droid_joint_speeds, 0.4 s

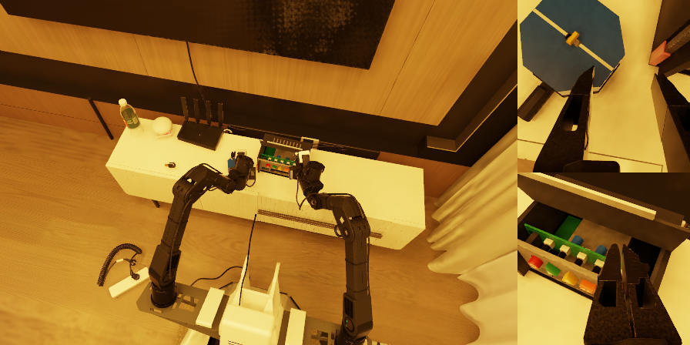R joints 35 114 -83 -37 -14 -11, 542 -38 180, 86 36 -36, 39 -92 0, 0. L joints -27 110 -70 -26 32 -16, 510 178 86, 76 9 -65, 19 -98 8, 37. Camera -202 -51 1320, 49 12 -86, 24 -97 1

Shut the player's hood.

[-0.07, 0.32, -1.14, 0.95, 0.09, 0.02, 1.00, 0.16, -0.09, -0.17, 0.54, 0.04, -0.47, 0.62]
